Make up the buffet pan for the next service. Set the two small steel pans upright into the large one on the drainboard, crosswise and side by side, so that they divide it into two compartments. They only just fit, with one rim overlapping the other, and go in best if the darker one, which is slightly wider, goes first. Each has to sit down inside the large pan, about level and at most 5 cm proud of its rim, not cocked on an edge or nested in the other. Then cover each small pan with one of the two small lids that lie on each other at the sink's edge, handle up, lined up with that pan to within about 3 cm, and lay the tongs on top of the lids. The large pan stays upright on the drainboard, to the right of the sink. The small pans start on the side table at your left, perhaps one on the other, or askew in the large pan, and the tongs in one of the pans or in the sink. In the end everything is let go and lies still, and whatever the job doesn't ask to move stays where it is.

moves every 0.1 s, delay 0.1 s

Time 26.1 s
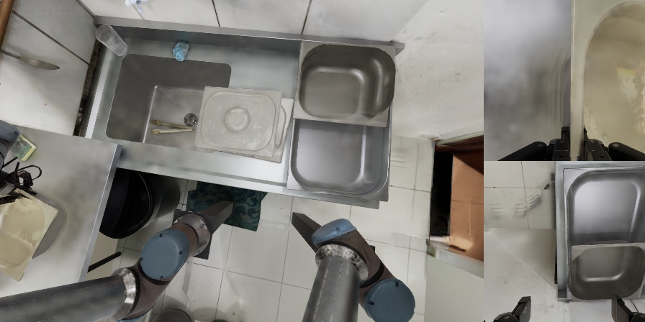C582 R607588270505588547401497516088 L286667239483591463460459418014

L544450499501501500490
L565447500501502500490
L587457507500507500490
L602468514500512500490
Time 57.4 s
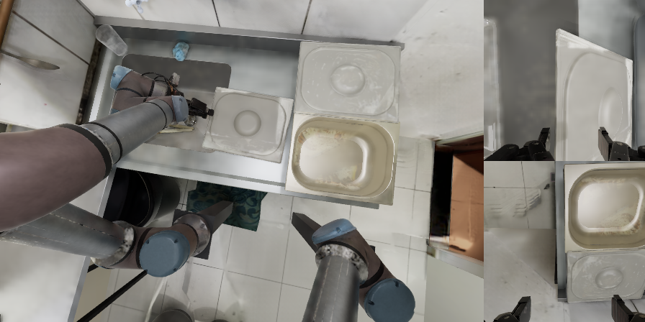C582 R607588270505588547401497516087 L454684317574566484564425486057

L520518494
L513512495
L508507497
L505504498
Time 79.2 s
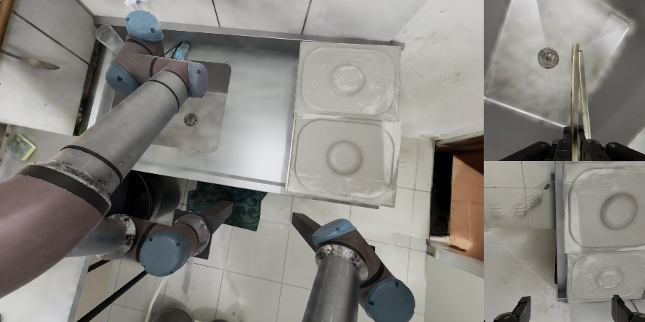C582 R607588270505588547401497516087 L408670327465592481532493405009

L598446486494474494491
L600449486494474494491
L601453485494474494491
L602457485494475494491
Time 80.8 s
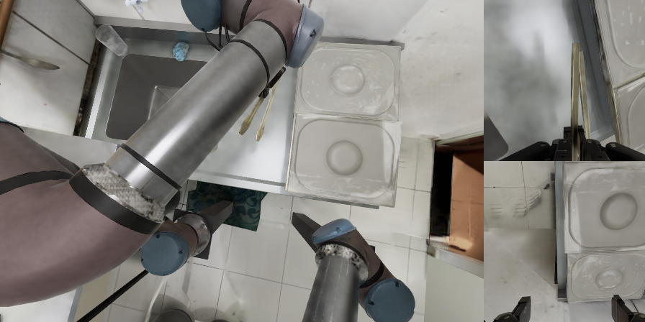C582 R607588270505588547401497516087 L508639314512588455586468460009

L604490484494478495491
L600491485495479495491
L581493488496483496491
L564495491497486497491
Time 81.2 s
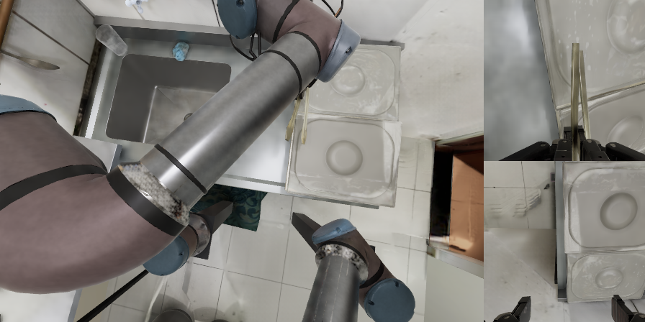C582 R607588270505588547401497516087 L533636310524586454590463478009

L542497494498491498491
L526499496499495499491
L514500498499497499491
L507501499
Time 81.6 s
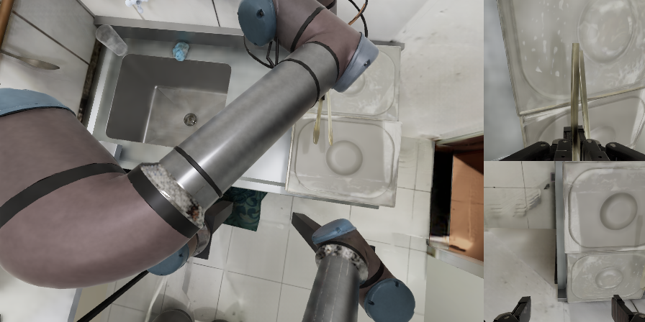C582 R607588270505588547401497516087 L545635308530584455591461487009

L503502500
L502502500
L501502500
L500502500
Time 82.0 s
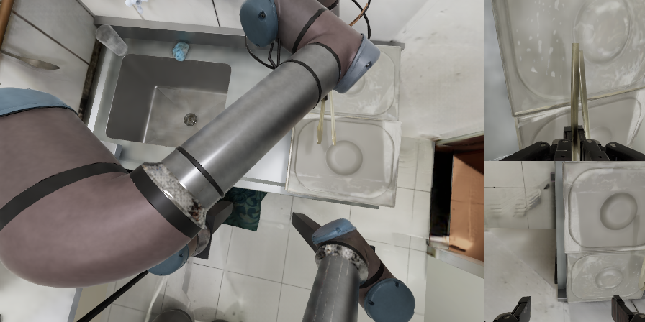C582 R607588270505588547401497516087 L546635308531584455591460488009

hold
hold
hold
hold
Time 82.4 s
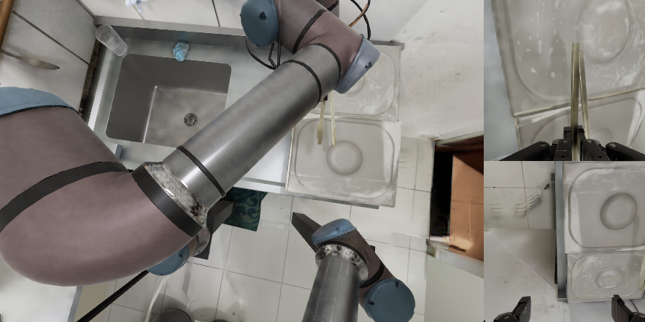C582 R607588270505588547401497516087 L547635308531584455591460488009

hold
L498503500
L498507500501500498491
L495518500502500496491
L493528500502500493491
L492534500503500491491
L492537500503500491491
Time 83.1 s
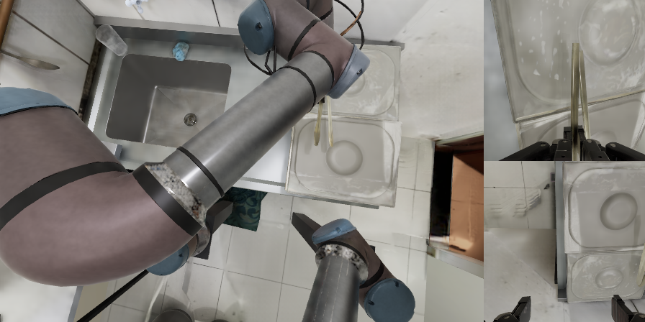C582 R607588270505588547401497516087 L546640308533583456590458488009

L494532500502500493491
L496526500502500495491
L498519500
L499514500
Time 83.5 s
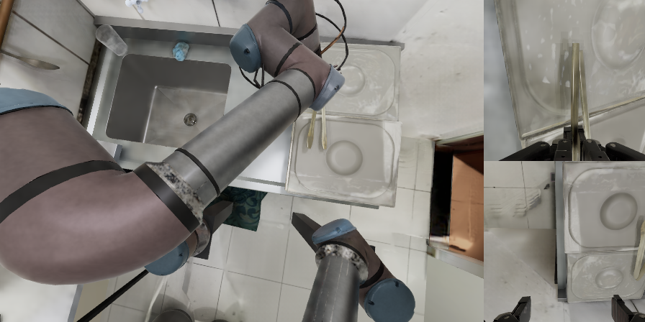C582 R607588270505588547401497516087 L544647308537582457587453487009

L499509501500500499535
L499505501500500500535
L500502501500500500535
L500501501500500500535
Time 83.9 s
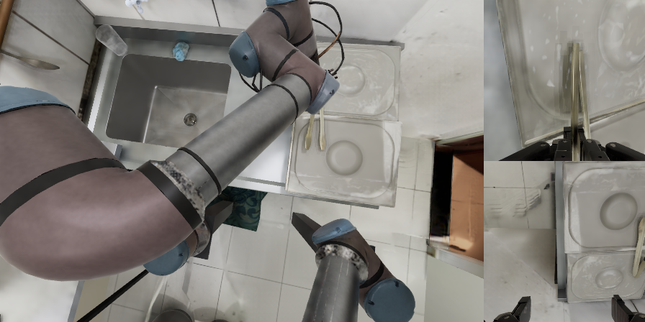C582 R607588270505588547401497516087 L544650308538582457587452487014

L500500501500500500524
L500500501500500500510
hold
hold
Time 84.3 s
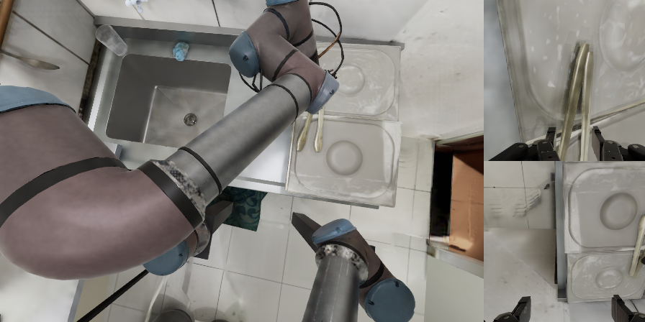C582 R607588270505588547401497516087 L544650308538582457587452487044

hold
hold
hold
hold
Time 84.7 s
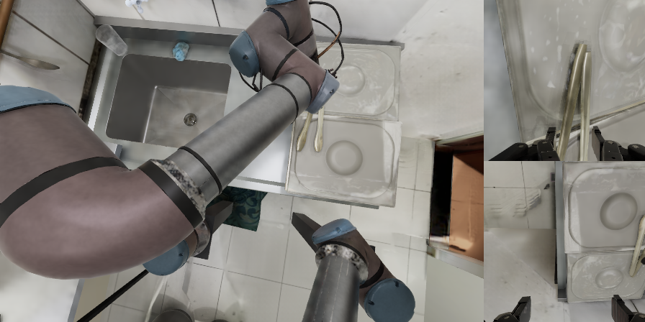C582 R607588270505588547401497516087 L544650308538582457587452487044

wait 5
L499495500
L498490500
L495475502
L492461503
L476451503
L461445502
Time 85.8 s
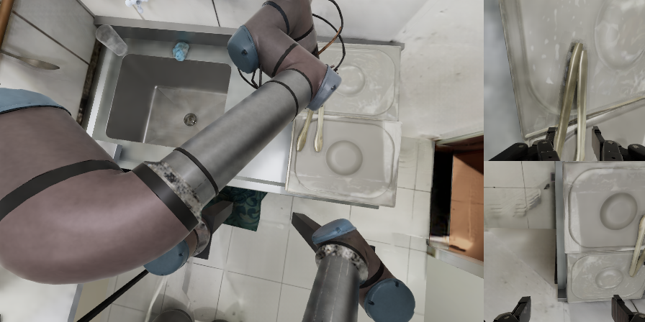C582 R607588270505588547401497516087 L543646308538582457587453487044

L440444499500500500511
L424445497500500500511
L418449496500500500516
L416453495500500500516
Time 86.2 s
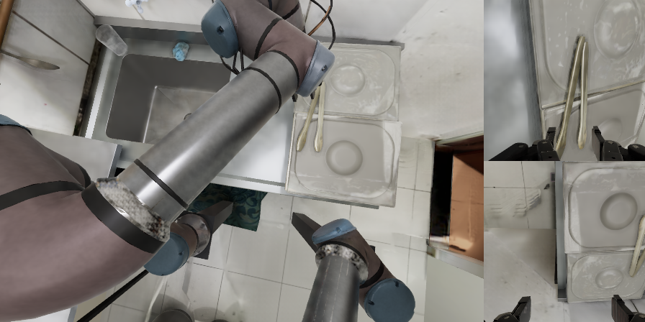C582 R607588270505588547401497516087 L531633309538582457587453487048

L430463495500500500508
L444471495500500500507
L463481496
L477488497
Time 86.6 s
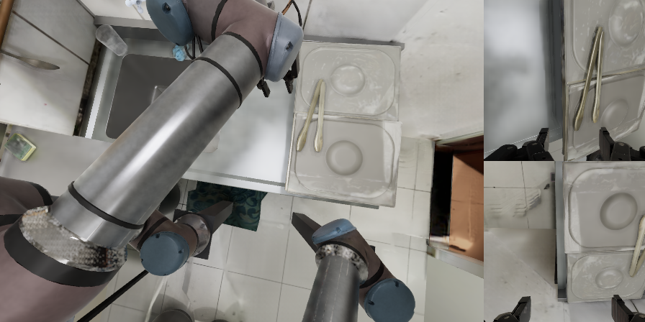C582 R607588270505588547401497516087 L513624308538582457587453487060

L487493498
L493497499
L497498499
hold
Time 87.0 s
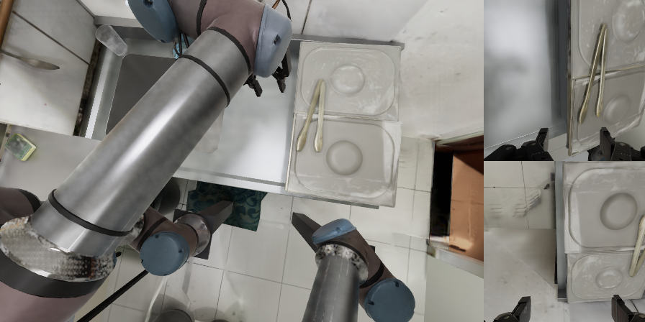C582 R607588270505588547401497516087 L509621307538582457587453487061

hold
hold
hold
hold
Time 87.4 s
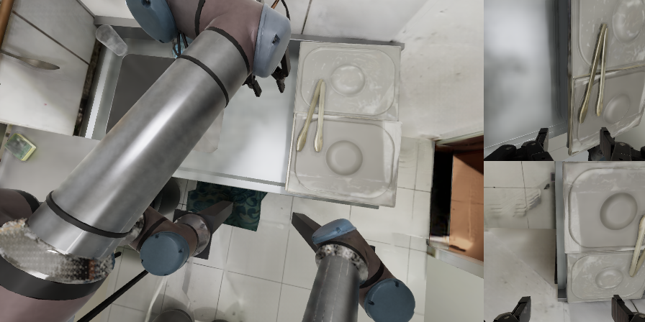C582 R607588270505588547401497516087 L509621307538582457587453487061

hold
hold
hold
hold
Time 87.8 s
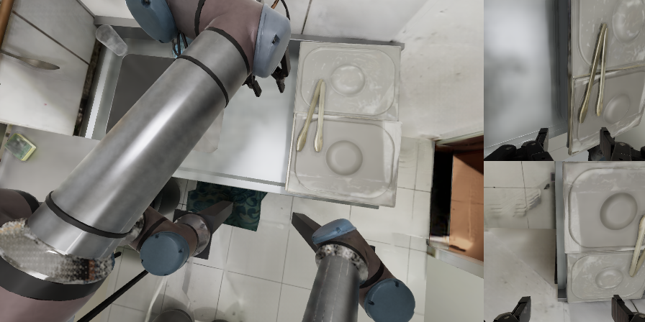C582 R607588270505588547401497516087 L509621307538582457587453487061

hold
hold
hold
hold
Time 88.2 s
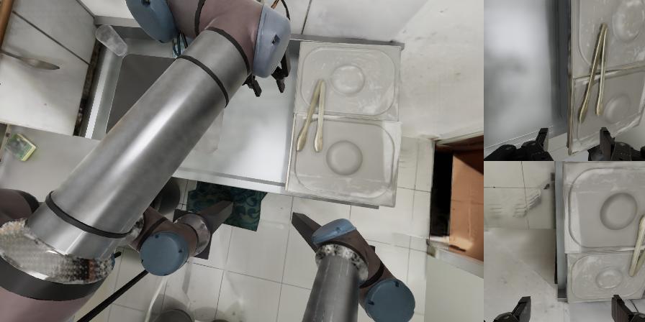C582 R607588270505588547401497516087 L509621307538582457587453487061

done
